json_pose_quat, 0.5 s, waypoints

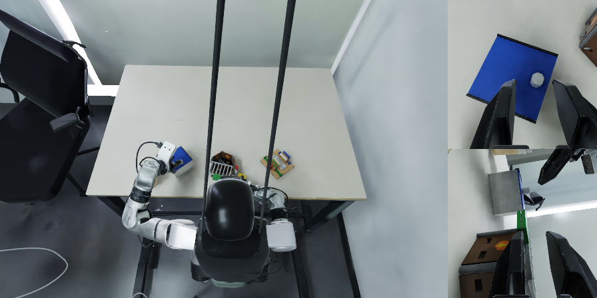R 259 22 77, 38 92 1, 13 -6 99, 17. L 324 208 115, 62 -37 -70, -50 -87 2, 31. Camera -163 33 1019, 51 -1 -86, 1 -100 2
{"right": {"position": [0.259, 0.022, 0.077], "rotation": [0.088, 0.185, 0.679, 0.705], "gripper": 0.017}, "left": {"position": [0.324, 0.208, 0.115], "rotation": [0.107, 0.891, -0.234, 0.374], "gripper": 0.031}}

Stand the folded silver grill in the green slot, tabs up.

{"right": {"position": [0.257, 0.023, 0.066], "rotation": [0.162, 0.154, 0.692, 0.686], "gripper": 0.022}, "left": {"position": [0.324, 0.207, 0.115], "rotation": [0.107, 0.891, -0.233, 0.374], "gripper": 0.030}}
